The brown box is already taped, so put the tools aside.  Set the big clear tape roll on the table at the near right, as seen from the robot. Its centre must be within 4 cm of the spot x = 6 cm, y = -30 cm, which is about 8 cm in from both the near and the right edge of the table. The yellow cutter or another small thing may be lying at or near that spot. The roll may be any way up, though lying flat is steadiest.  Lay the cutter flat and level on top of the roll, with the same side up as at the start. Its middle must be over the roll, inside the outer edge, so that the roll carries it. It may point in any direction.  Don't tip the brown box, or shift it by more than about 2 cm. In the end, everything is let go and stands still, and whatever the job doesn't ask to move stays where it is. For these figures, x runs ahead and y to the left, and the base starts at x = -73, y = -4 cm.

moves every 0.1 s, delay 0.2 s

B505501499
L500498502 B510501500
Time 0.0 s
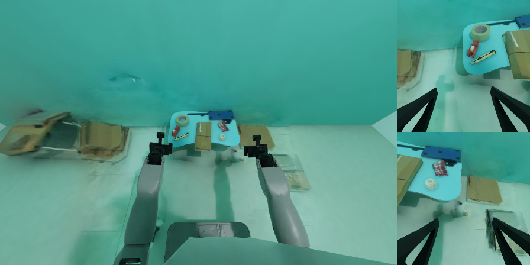C553 R590684361508562578599485502090e582652210 L441681362490561579599514502089e452652211 E500553

L500498502 B515501500
B518502500
B519502500
B519502500
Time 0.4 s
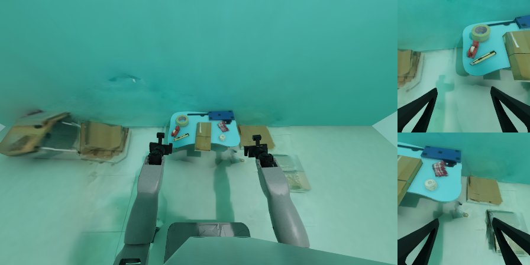C553 R590684361508562578599485502090e582652209 L441681362490561579599514502089e452652211 E500553

B520502500
B520502500
B520502500
B520502500
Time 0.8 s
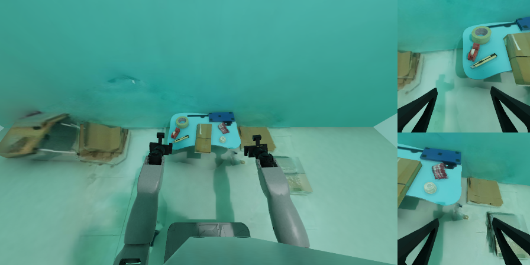C553 R590684361508562578599485502090e582652209 L441681362490561579599514502089e452652211 E500553

B520502500
B519502500
B519502500
B519502500
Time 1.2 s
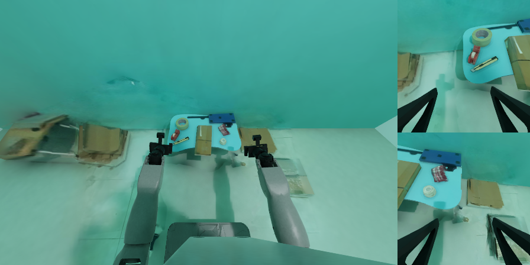C553 R590684361508562578599485502090e582652209 L441681362490561579599514502089e452652211 E500553

B520502500
B520502499
B520503500
B520503500
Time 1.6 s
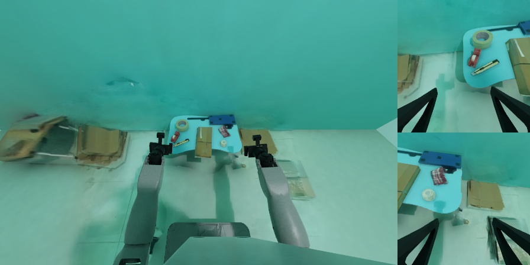C553 R590684361508562578599485502090e582652209 L441681362490561579599514502089e452652211 E500553

B520503500
B520502500
B520502500
B519502500
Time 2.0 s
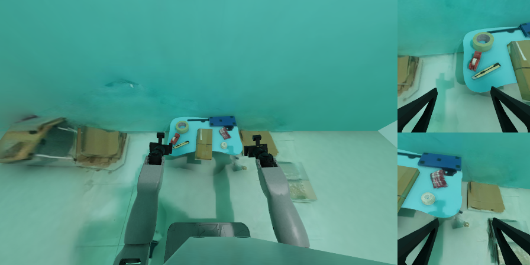C553 R590684361508562578599485502090e582652209 L441681362490561579599514502089e452652211 E500553

B519502500
B519502500
B520502500
B520502500
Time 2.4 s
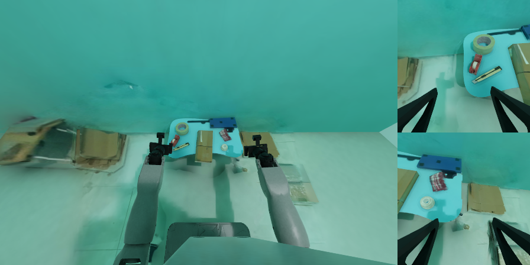C553 R590684361508562578599485502090e582652209 L441681362490561579599514502089e452652211 E500553

B520502500
B520502500
B520502500
B520502500
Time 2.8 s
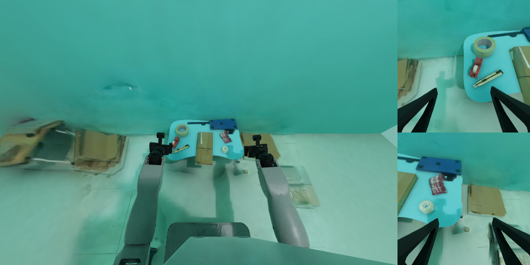C553 R590684361508562578599485502090e582652209 L441681362490561579599514502089e452652211 E500553

B519502500
B519503500
B519503500
B520503500
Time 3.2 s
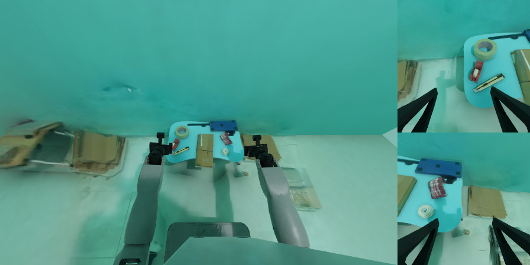C553 R590684361508562578599485502090e582652209 L441681362490561579599514502089e452652211 E500553

B520502500
B520502500
B520502500
B520502500
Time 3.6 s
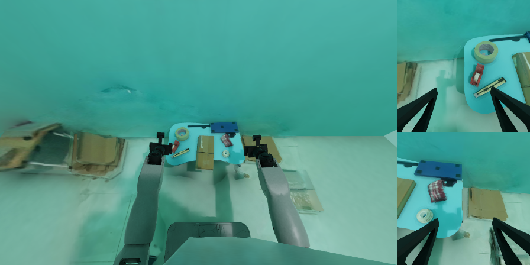C553 R590684361508562578599485502090e582652209 L441681362490561579599514502089e452652211 E500553

B520502500
B519502500
B519502500
B519502500
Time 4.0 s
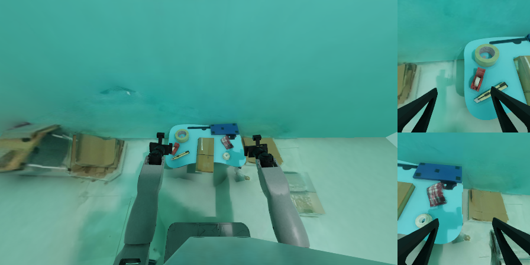C553 R590684361508562578599485502090e582652209 L441681362490561579599514502089e452652211 E500553

B520502500
B520502500
B520502500
B520502500
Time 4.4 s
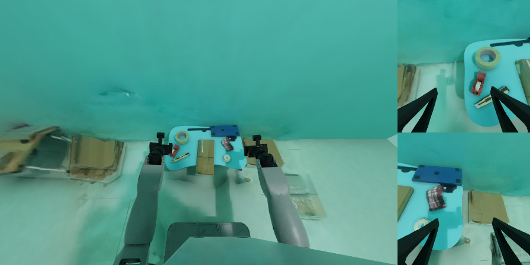C553 R590684361508562578599485502090e582652209 L441681362490561579599514502089e452652211 E500553

B520503500
B520503500
B520503500
B519502500
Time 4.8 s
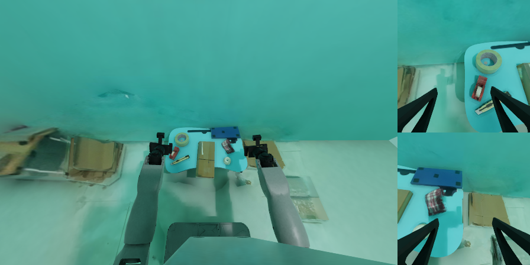C553 R590684361508562578599485502090e582652209 L441681362490561579599514502089e452652211 E500553

B519502500
B519502500
B520502500
B520502500
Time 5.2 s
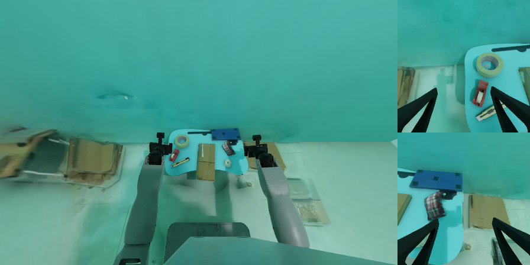C553 R590684361508562578599485502090e582652210 L441681362490561579599514502089e452652211 E500553

B520502500
B520502500
B520502500
B519502500
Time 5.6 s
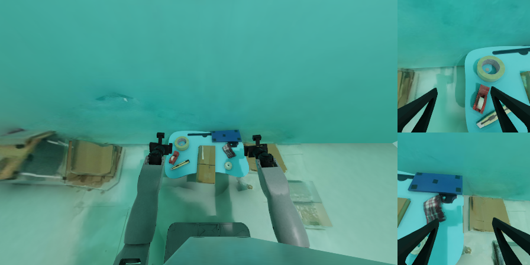C553 R590684361508562578599485502090e582652209 L441681362490561579599514502089e452652211 E500553

B519502500
B519502500
B520502500
B520503500
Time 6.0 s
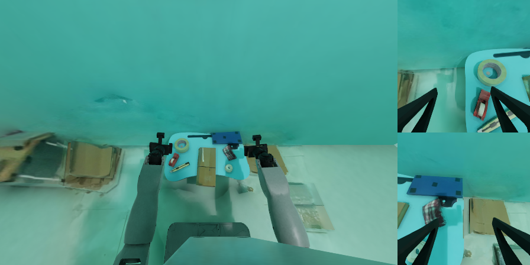C553 R590684361508562578599485502090e582652210 L441681362490561579599514502089e452652211 E500553

B520503500
B520503500
B520502500
B520502500
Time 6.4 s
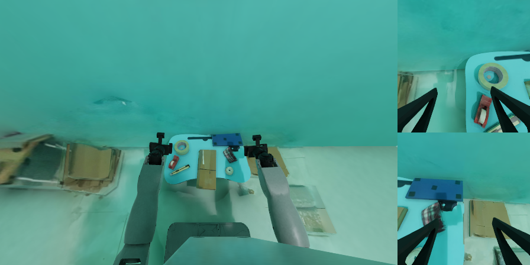C553 R590684361508562578599485502090e582652209 L441681362490561579599514502089e452652211 E500553

B520502500
B519502500
B519502500
B519502500
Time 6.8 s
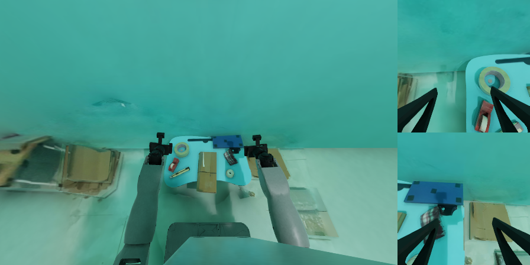C553 R590684361508562578599485502090e582652209 L441681362490561579599514502089e452652211 E500553

B520502500
B520502500
B520502500
B520502500
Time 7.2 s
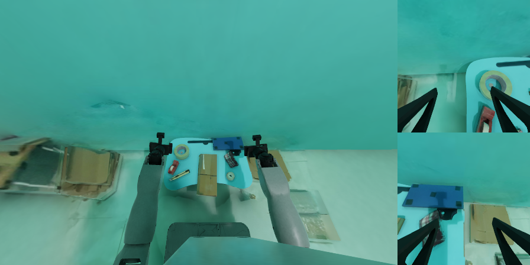C553 R590684361508562578599485502090e582652209 L441681362490561579599514502089e452652211 E500553

B520502500
B519502500
B519502500
B519503500
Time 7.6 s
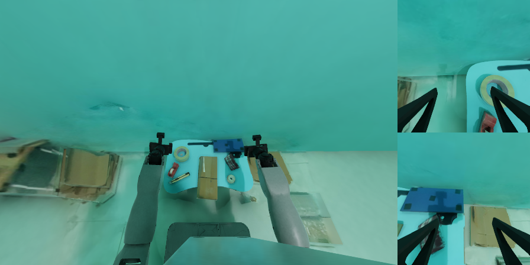C553 R590684361508562578599485502090e582652209 L441681362490561579599514502089e452652211 E500553

B520503500
B520503500
B520502500
B520502500
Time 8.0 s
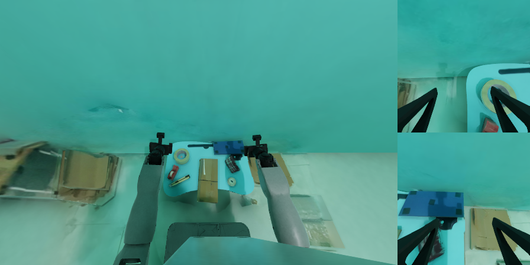C553 R590684361508562578599485502090e582652209 L441681362490561579599514502089e452652211 E500553

B520502500
B520502500
B520502500
B519502500
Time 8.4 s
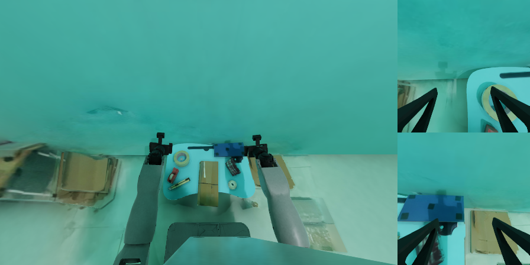C553 R590684361508562578599485502090e582652209 L441681362490561579599514502089e452652211 E500553

B519502500
B519502500
B520502500
B520502500
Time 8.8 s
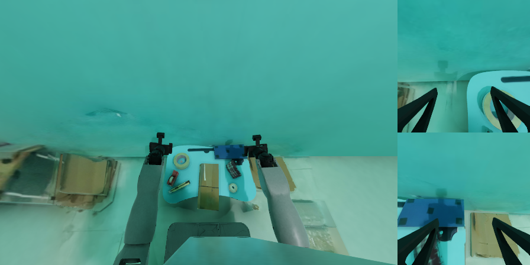C553 R590684361508562578599485502090e582652210 L441681362490561579599514502089e452652211 E500553

B520502500
B520502500
B520503500
B520503500
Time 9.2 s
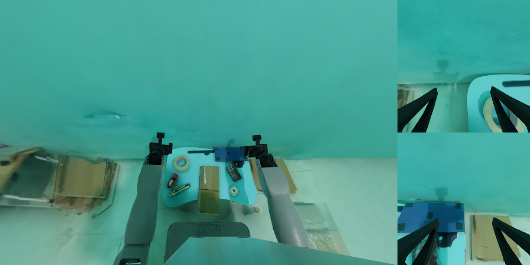C553 R590684361508562578599485502090e582652209 L441681362490561579599514502089e452652211 E500553

B519503500
B514502500
B509501500
B505501500
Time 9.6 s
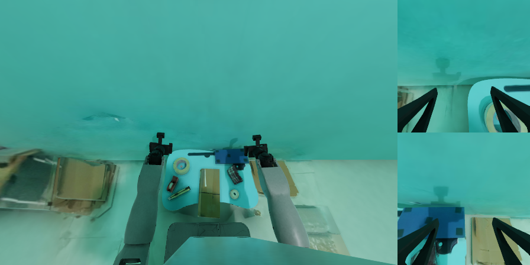C553 R590684361508562578599485502090e582652209 L441681362490561579599514502089e452652211 E500553

hold
hold
hold
hold
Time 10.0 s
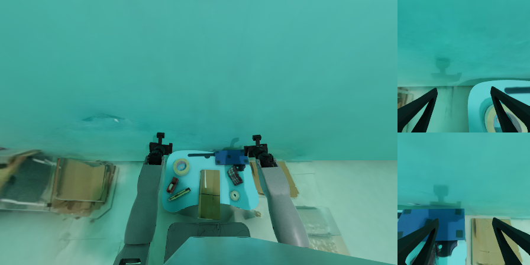C553 R590684361508562578599485502090e582652209 L441681362490561579599514502089e452652211 E500553

R489503499499498500469 L504506491497504501460
R478506498497495500469 L509511482495508502460
R460511496495491499484 L513518467490514504474
R450513495494488499500 L514527454486518506495
R448514495493487499500 L513530449486520507500
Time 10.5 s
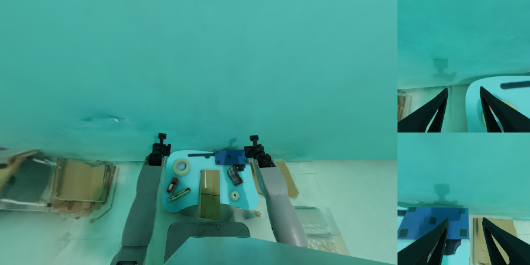C553 R584685360505564577599485507057e582652210 L445682359496564577599514493049e447651208 E500553

R452514496493488498500 L511528450486519507500
R453513497494488497500 L512526451486519507500
R451512497494488498500 L514525453487520506500
R450513496493488499500 L513525453487520506500
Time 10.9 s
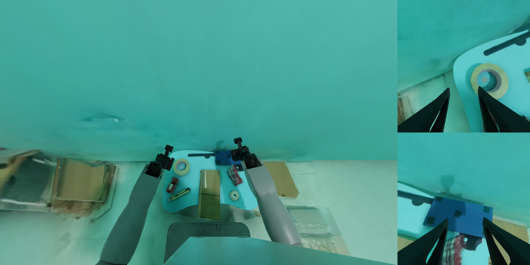C553 R561691357492571570595485526058e582652212 L453694339511578561591516463047e429647199 E500553

R451513497493488498500 L511526453486520507500
R451513498494488498500 L512524454487520507500
R451512499494488498500 L513523457487520506500
R451512499494489498500 L511518465489518506500
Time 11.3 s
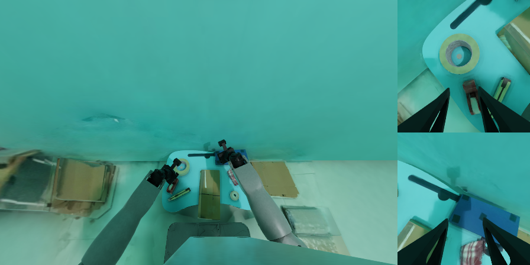C553 R538697354481578560589487544058e581652218 L462705318521590539575511434047e412639198 E500553

R450512499494489499500e485498524 L508516471491516506500
R447511498494488499500 L505513477493513505500
R444511497493488499500 L504511481494510504500
R445511498493488499500 L502507489496507503500e498499506
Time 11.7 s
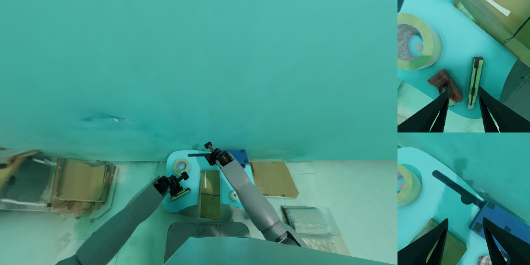C553 R519704351474584548579490560058e578651227 L470713301522596518554503416047e402634202 E500553

R448510501494488499500 L501504494497504502500
R452509501495489499500 L500502499
R456508502495490499500e475492526
R463506501496492499500
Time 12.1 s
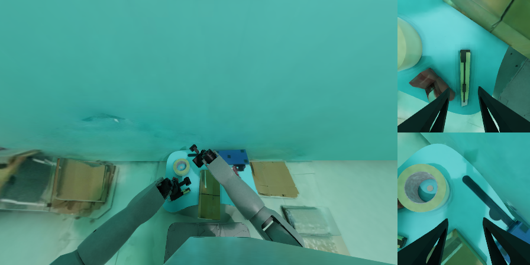C553 R496710348468588534567496574058e571649238 L470716296520597510546500411047e400632205 E500553

R467505500497494499500
R476503499498495500500
R485502501499497500500 Le505504495
R493500502 Le505503495
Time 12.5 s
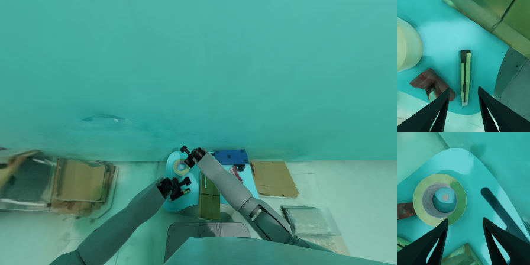C553 R482713347466591525559500581058e563647245 L470716296520597510546500411047e400633205 E500553

R499500502
L501502496
L499501497
L498500499
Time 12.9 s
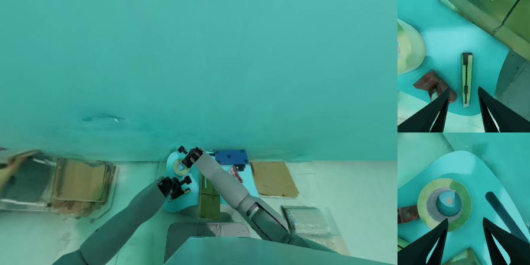C553 R480713347466591524557500582058e561646247 L471716297520597511547500412047e402634205 E500553

hold
hold
hold
hold
